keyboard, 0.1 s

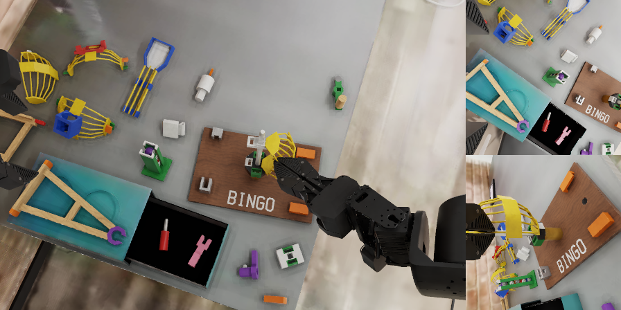R 88 829 270, -54 55 63, -75 1 -66, 3. L -324 741 277, 25 97 8, 28 0 -96, 108. Camera 1013, 0 94 33, 100 0 0

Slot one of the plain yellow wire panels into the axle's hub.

R> z12
